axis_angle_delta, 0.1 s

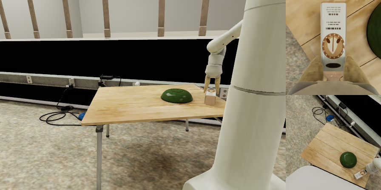R 424 -187 45, -18 14 -97, 64 77 -1, 66. Camera -353 469 332, 91 -26 -31, -27 -96 0

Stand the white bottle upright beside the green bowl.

position: 0.4 0.1 2.0; rotation: -0.57 -0.79 0.24 6.0; gripper: 2.6
